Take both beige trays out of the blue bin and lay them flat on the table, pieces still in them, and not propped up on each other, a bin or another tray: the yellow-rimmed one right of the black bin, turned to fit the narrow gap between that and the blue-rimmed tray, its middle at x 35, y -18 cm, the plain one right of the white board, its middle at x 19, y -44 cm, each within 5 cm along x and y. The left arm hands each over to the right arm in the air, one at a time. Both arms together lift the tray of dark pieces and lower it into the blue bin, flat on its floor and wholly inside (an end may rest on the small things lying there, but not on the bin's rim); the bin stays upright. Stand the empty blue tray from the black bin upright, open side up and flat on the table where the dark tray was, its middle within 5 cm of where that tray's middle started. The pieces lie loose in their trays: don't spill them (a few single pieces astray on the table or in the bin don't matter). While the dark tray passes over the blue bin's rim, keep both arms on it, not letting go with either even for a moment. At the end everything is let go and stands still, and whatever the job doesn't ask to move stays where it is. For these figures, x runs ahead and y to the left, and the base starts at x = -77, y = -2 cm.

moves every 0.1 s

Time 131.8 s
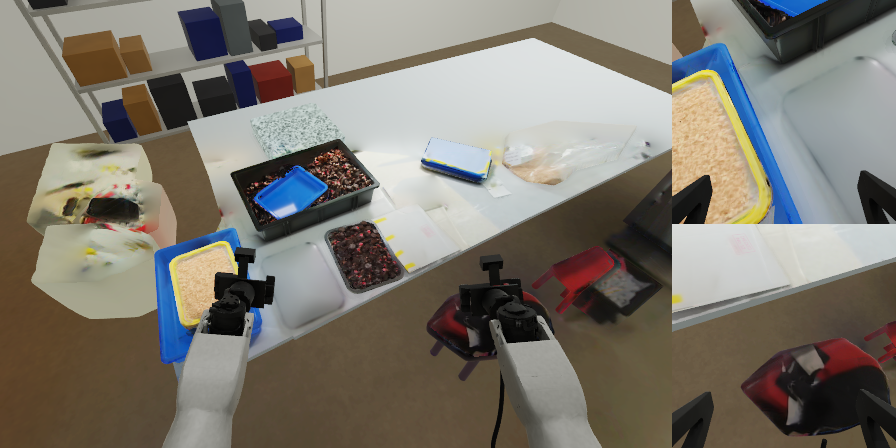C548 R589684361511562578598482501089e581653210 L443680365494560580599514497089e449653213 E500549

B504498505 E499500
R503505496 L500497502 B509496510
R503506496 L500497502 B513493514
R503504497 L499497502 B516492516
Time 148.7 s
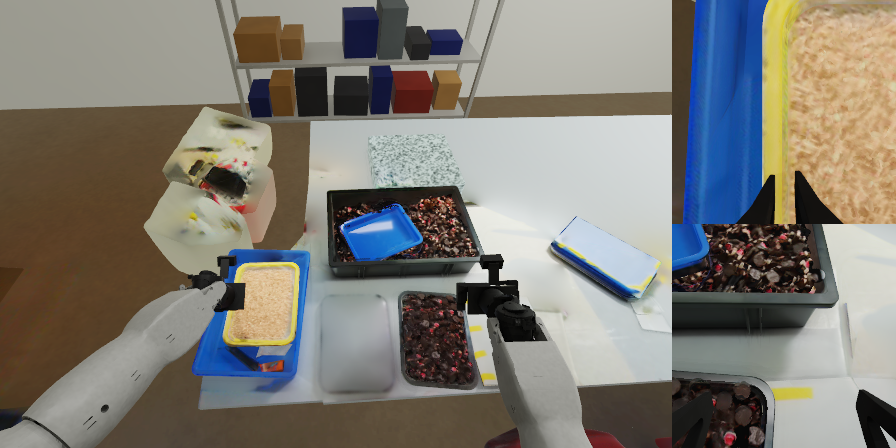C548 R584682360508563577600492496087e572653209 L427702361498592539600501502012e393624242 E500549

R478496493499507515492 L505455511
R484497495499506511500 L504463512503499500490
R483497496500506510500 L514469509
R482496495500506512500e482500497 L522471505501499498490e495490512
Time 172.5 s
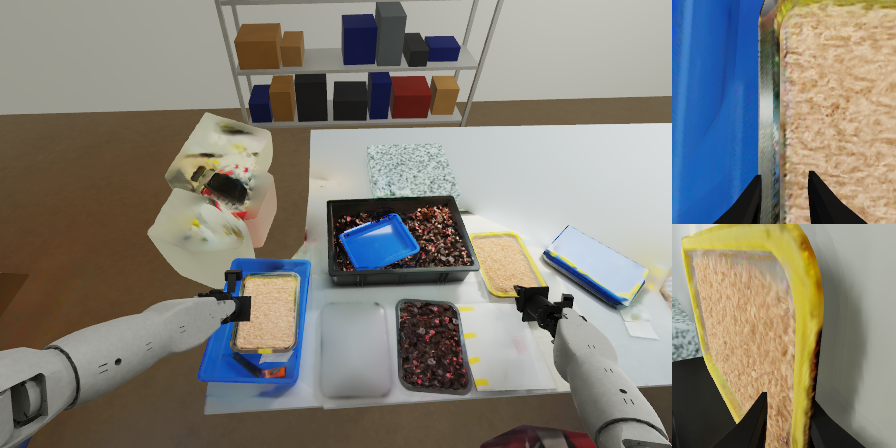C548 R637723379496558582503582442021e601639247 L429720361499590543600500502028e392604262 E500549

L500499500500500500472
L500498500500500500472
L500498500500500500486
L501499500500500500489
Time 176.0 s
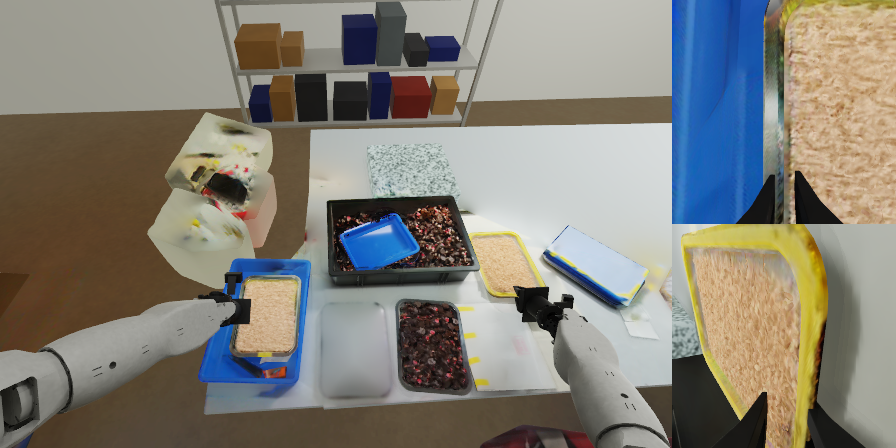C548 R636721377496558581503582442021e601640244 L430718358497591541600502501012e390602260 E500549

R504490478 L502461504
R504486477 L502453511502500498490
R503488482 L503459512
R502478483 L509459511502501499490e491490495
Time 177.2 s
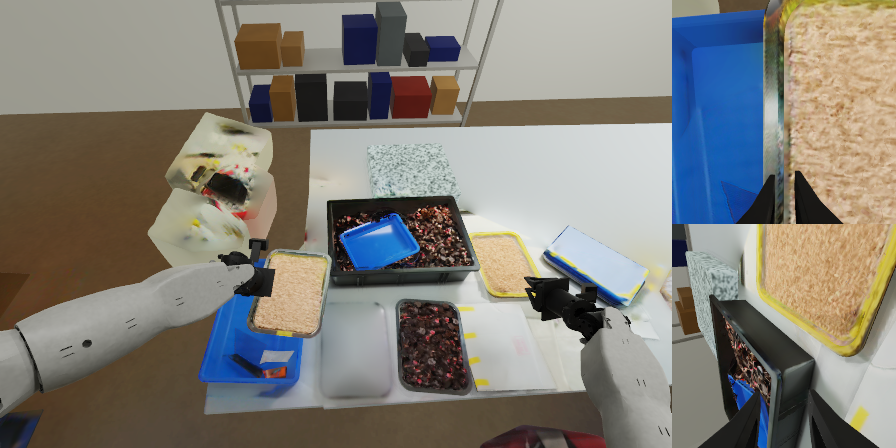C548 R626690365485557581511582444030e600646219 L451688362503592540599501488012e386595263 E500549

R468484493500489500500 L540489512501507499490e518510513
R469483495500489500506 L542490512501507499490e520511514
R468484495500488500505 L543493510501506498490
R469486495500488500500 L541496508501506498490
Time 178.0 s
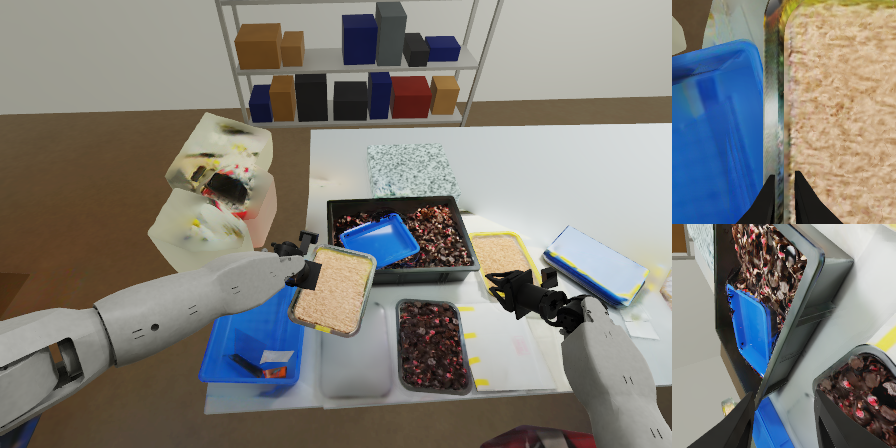C548 R595681361457557570529582451037e602646216 L481687367511591539596501470012e401602274 E500549

R468493495500488500500e520492500 L533492509501505498490
R468493495500488499500e525490501 L528492509501504499490
R472492495501488498500 L522492508501503499490
R473489498502488499500 L517492507501503499490e508491513
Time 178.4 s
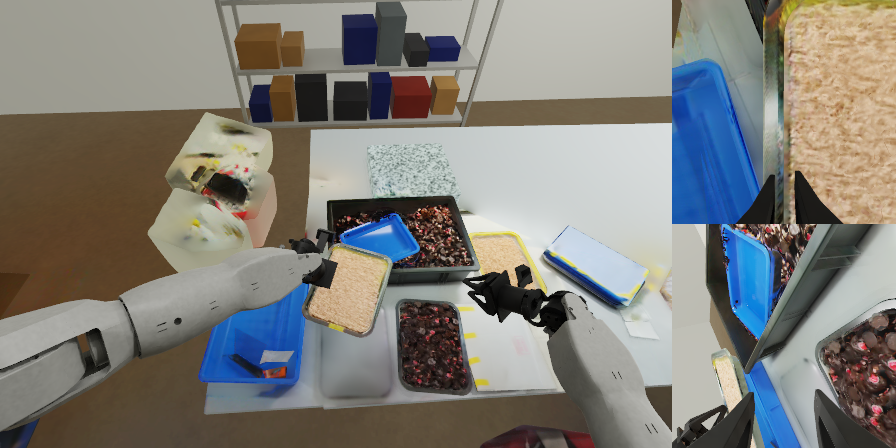C548 R581681357446558561537582456037e607644216 L490687368513591538594501465012e407603278 E500549

R469489498501488500500e520490510 L514492506e506489512
R465491498501488500500e524488512 L509489509
R471491497501488499500 L507487510
R476489500501489499500 L504489507
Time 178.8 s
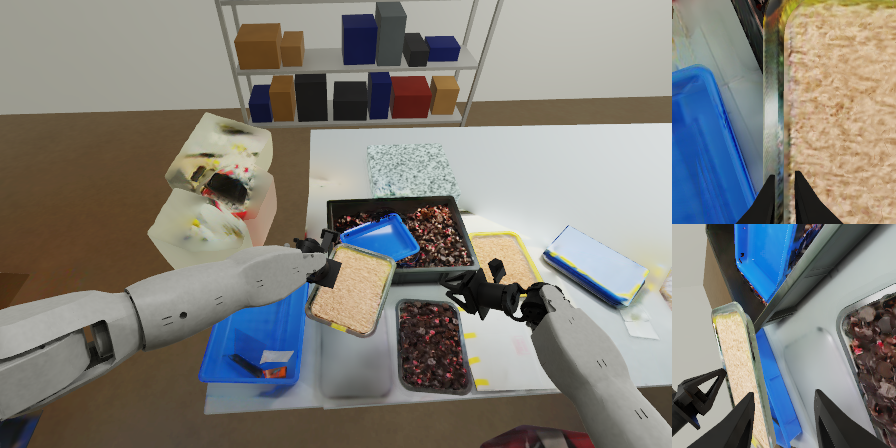C548 R566678356436557551544582463037e613642221 L492687369513592538593502464012e408601280 E500549

R470490499501488500500e518488519 L503491506
R466492497500487500500e522485521 L503491506e500490506
R475492498501489499500 L503492505e499489506
R492491504502494499500 L502493504
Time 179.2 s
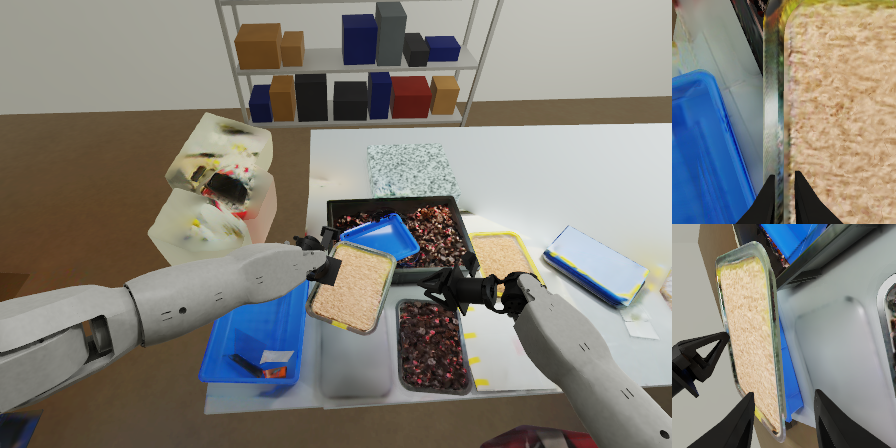C548 R551675354428556540549583472037e617639227 L492685370514591539593501464012e408599282 E500549

R489494501501495499500e518486515 L501496502
R486498498500494499500e521484515 L501501498
R491496499500494499500 L501501497
R499491506501497500500
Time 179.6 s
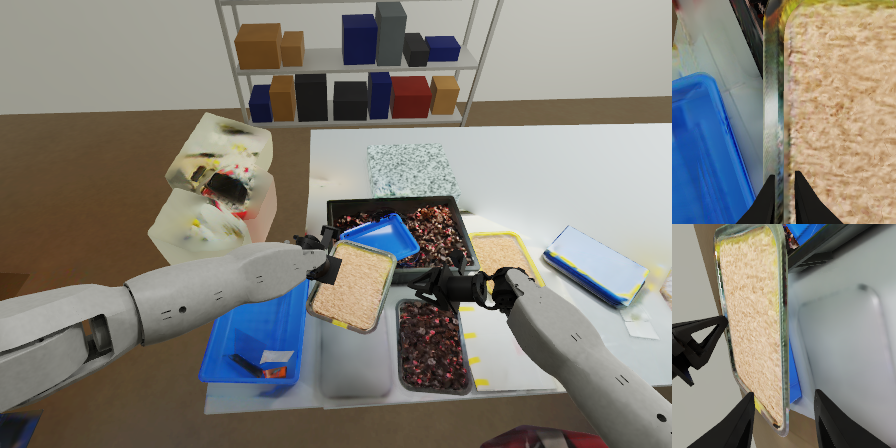C548 R546675353425557534552582476037e621635232 L492685370514591539593501464012e408599282 E500549

R494494502e512489511
R495497499500498500500e516487510 L501498501
R499498499500497499500
R501495503
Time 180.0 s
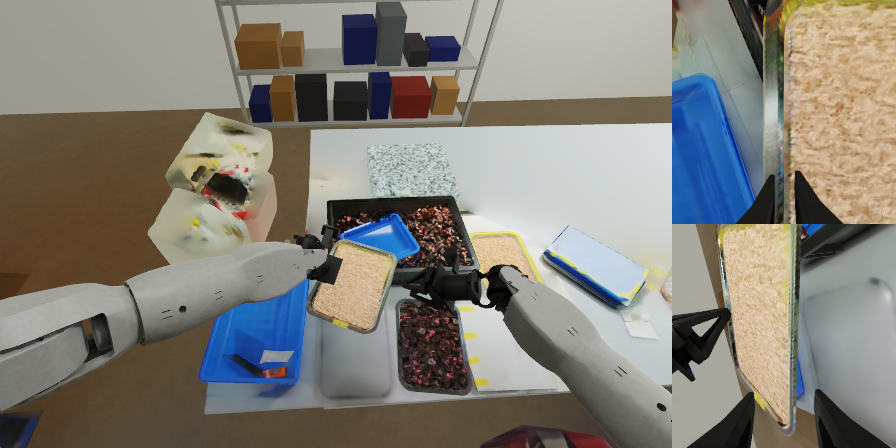C548 R542674352424557531553582478037e624633235 L492685370514591539593501464012e408599282 E500549

R496495502501498500500
R495497499e510489510
R498497500e511489509
R504497502
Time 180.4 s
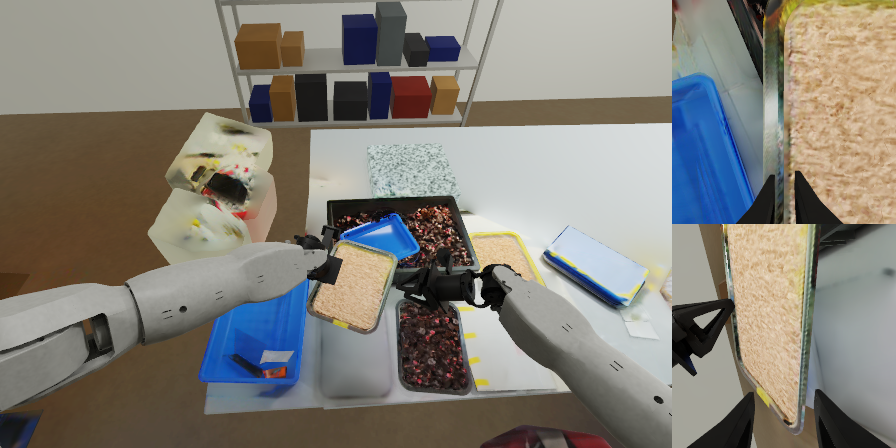C548 R539674351423556528553583480037e626631238 L493685370514591539593501464012e408599282 E500549

R508495505
R504498502
hold
hold
hold
hold
hold
hold
hold
hold
hold
L500498500
L500498500
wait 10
R493506503
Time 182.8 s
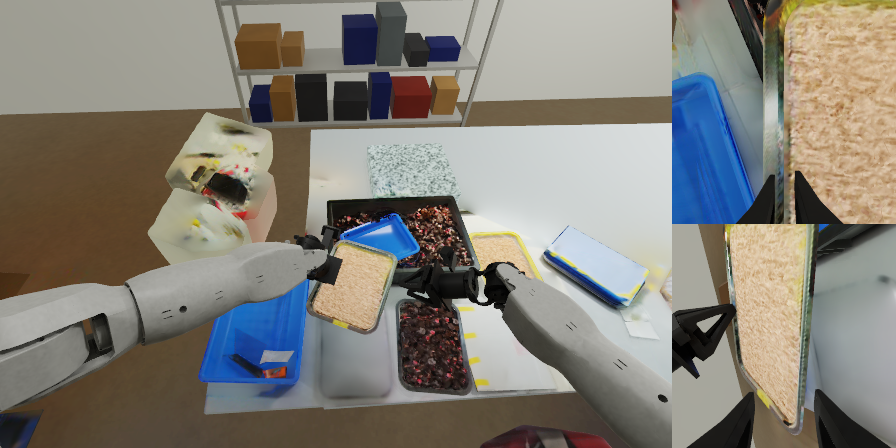C548 R541674352423557530553582480037e626631238 L493685370514591539593501464012e408599282 E500549

R486513506499500500500
R479518509
R472518507e484502516
R475515507499499502500e488499516
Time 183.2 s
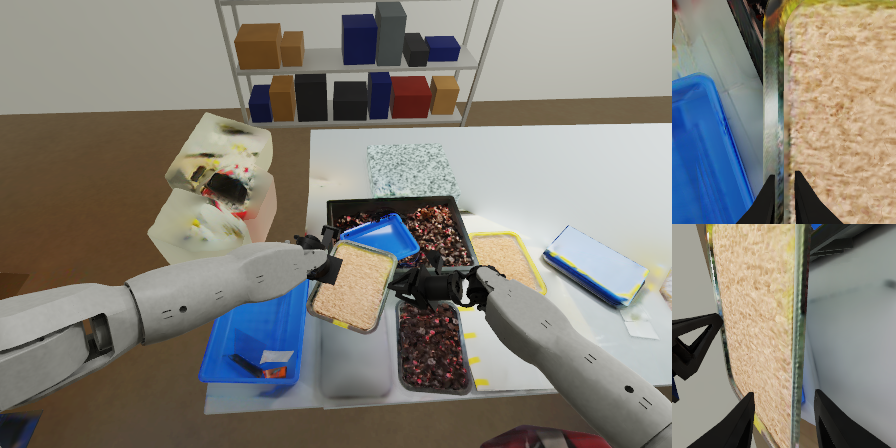C548 R532682354423557528552582478037e620632242 L493685370514591539593501464012e408599282 E500549

R488505507
R493502509
R491504506
R489506505e496497509
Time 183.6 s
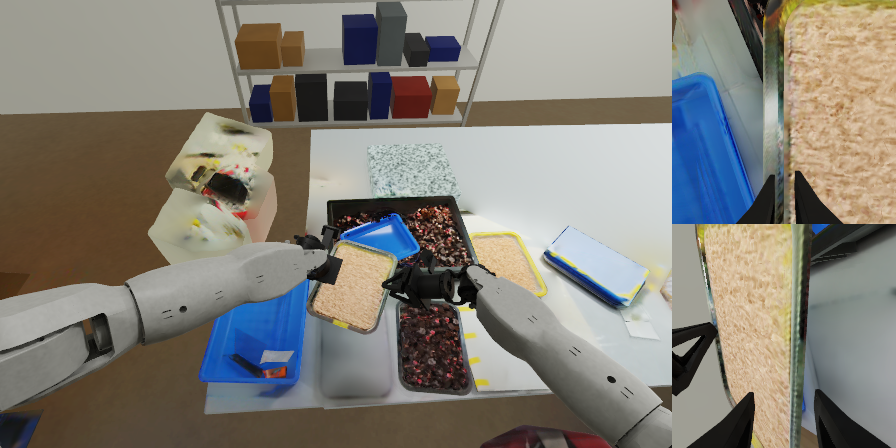C548 R530685358423557529552582478037e618632246 L493685370514591539593501464012e408599282 E500549

R487504503e498495509
R492502503
R497499504
R496500503
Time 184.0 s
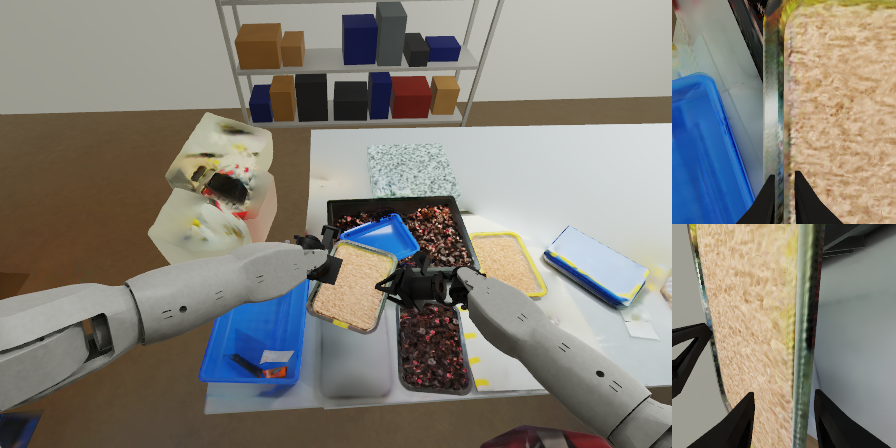C548 R527687358423557528553582478037e617632248 L493685370514591539593501464012e408599282 E500549

R494502502
R492503502e499496507
R492501502e500495507
R496499502500500500463
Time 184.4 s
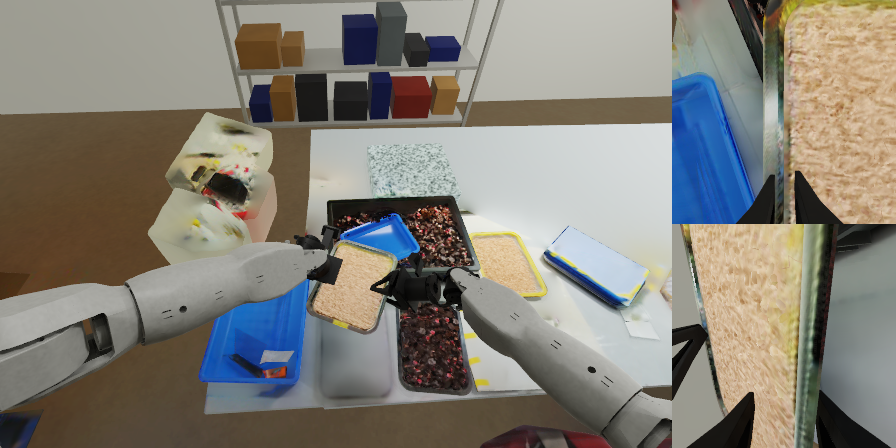C548 R524688358423557528553582479030e616631250 L493685370514591539593501464012e408599282 E500549

R499498501500501500463
R499497501500500500478
R500498501500500500485
R500498500500500500485
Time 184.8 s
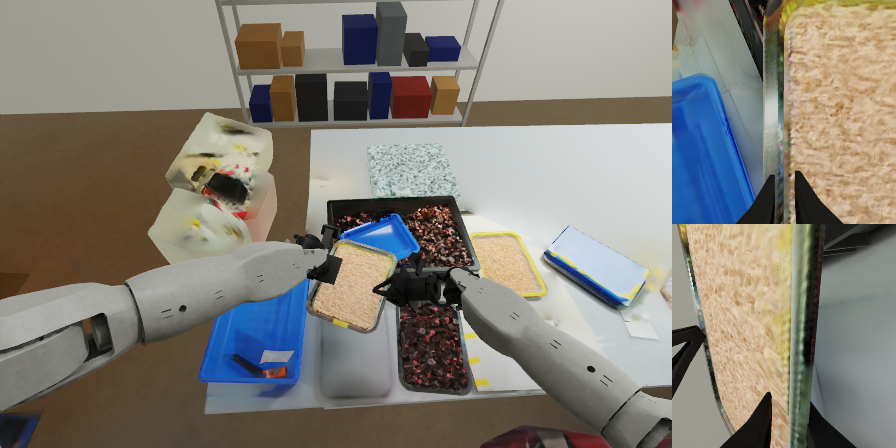C548 R525689359423557528553582478015e616631250 L492685371514591539593501464012e408599282 E500549

R499497500500500500486
R499498501
hold
hold
R500498500
R500498501
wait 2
R500498500
R500498500
hold
L500499499500501500534
L500499499500501500534
R500498500 L500499499500500500527
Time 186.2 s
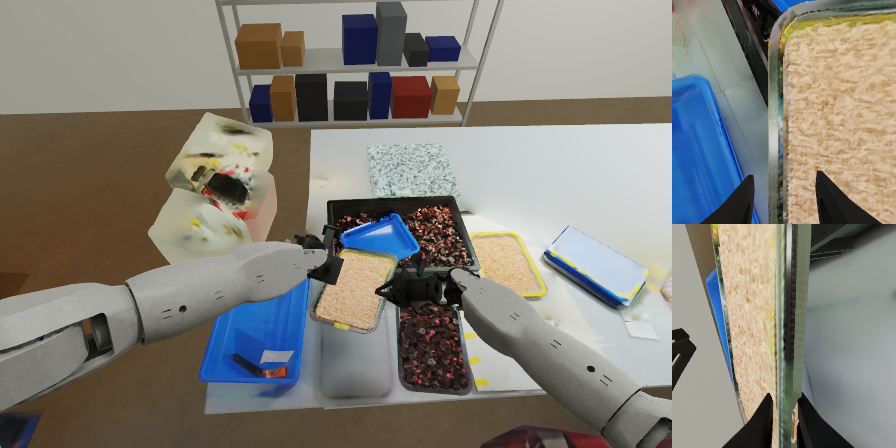C548 R526691359425560528555580477014e616631250 L494685370515591539593500464037e408599282 E500549

R497493500501500503490 L497500501500499501507
R496493500 L497500501
R497495499 L498499501
R499498499
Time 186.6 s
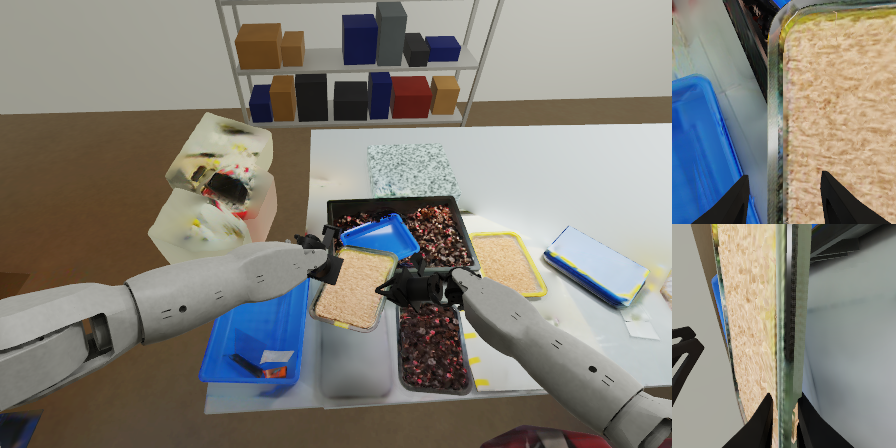C548 R526690359424558529554581478014e617631250 L493685370515591539593500464043e408599282 E500549

L499499500500500500485
L499499500500500500485
R499498500 L500491500500500500493
R499498501 L500484500
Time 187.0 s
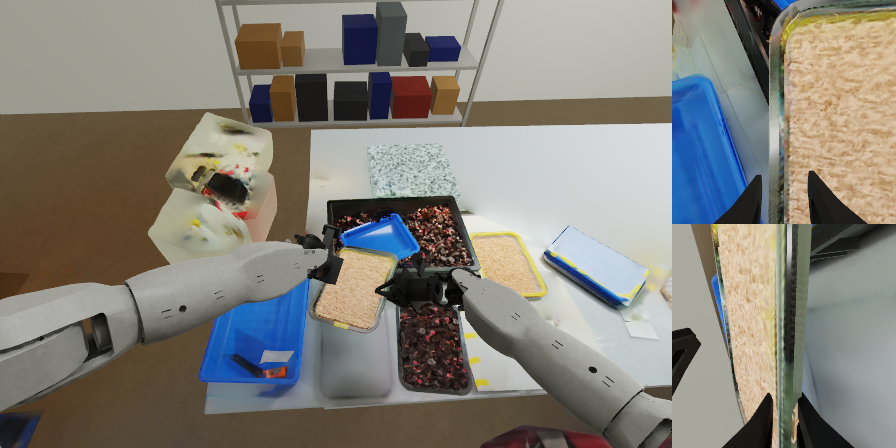C548 R526690359424558529553582478014e617631250 L494684370515591539593500464028e408598282 E500549

R506498498500501500490 L503477499
R512499496500503500490 L503475499499499500500
R524501491500506500490 L506485496498499499500
R536504487500508499490 L510494493498499498500
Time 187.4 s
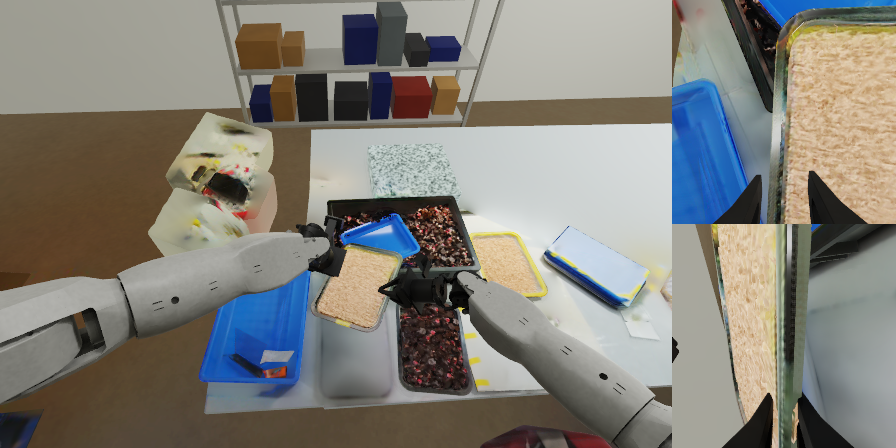C548 R528688358424556532551583477014e619631247 L495676370515591539594499465028e407596283 E500549

R531504489500506499490 L508499493e502494505
R531507486499505498490 L508501493498499499500e503493506
R532506485499506498490 L508501493498499500500
R534500485500507500490 L512497497499499499500
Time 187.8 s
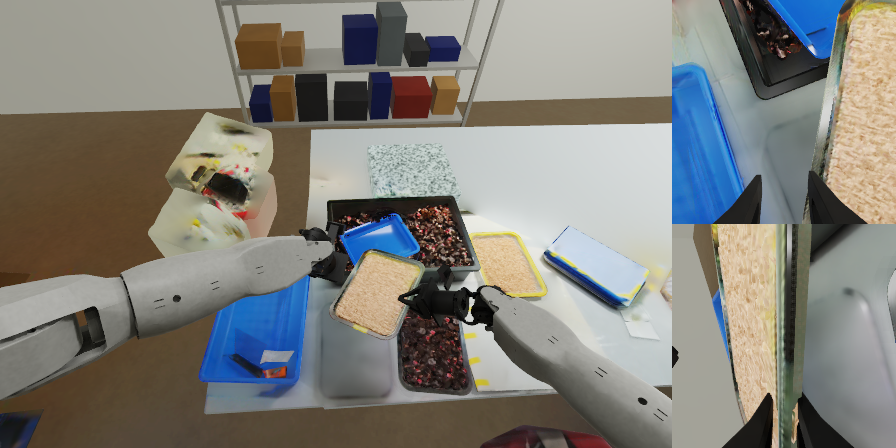C548 R542689353428557540549582471014e628630237 L497678367514592535594498467028e407595284 E500549

R526501490500505499490e509499478 L510497498
R529505489499505498490e507501476 L509499496499499499500
R530506486499507499490 L509500494498498499500
R530505481499507500490 L512500493498498498500
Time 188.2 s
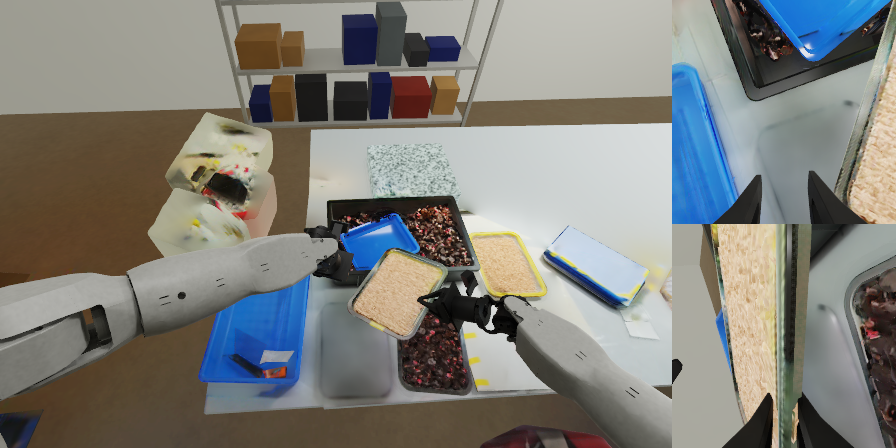C548 R553689350432556547545583467014e632629229 L500677366515593535595497469028e409596285 E500549

R523505485499504499490 L510499495
R529505488499505498490e507497478 L509501494498500499500e504496504
R532502489500507499490e506498474 L509503492e504497504
R533502485500508500490 L511503492498499500500
